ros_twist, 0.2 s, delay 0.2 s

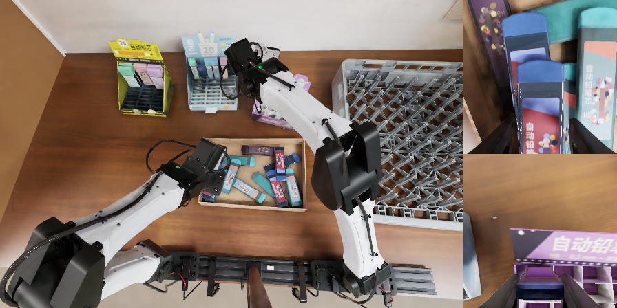R 506 -18 137, 60 -17 -78, -25 -97 2, 30. L 246 129 44, 33 -9 -94, -28 -96 -1, 37. Camera 40 10 750, 37 9 -93, 5 -100 -7

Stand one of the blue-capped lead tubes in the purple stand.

right_twist: {linear: {x: 0.000, y: 0.002, z: -0.008}, angular: {x: 0.00, y: 0.00, z: 0.00}}
right_gripper: {position: 0.020}
left_twist: {linear: {x: 0.000, y: 0.000, z: 0.000}, angular: {x: 0.00, y: 0.00, z: 0.00}}
left_gripper: {position: 0.036}
